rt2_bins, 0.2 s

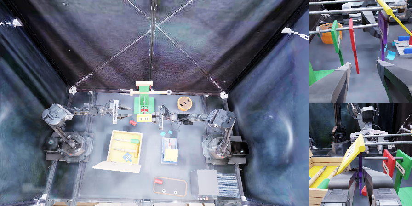R 164 19 156, -3 100 -7, 100 2 -5, 4. L 200 122 161, 3 -100 -9, -100 -3 0, 29. Camera -228 18 1229, 42 -4 -91, 1 -100 5

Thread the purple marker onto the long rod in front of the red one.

0 133 128 128 128 127 128 255 128 128 128 128 128 128 131
